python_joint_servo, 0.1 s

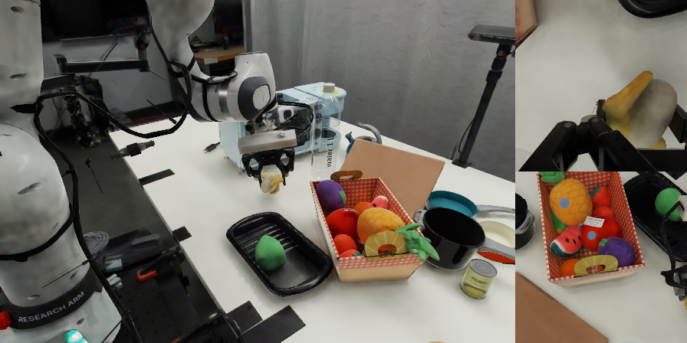R joints 11 15 4 -136 -16 155 -26, 511 126 61, 10 -8 -99, -82 56 -12, 60. Camera 95 -462 512, 46 74 -50, 83 -55 -4
arm.servo_j([0.190, 0.270, 0.064, -2.365, -0.284, 2.705, -0.458])
arm.gripper.move(0.060)

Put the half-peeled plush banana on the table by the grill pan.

arm.servo_j([0.209, 0.287, 0.046, -2.361, -0.309, 2.729, -0.433])
arm.gripper.move(0.020)
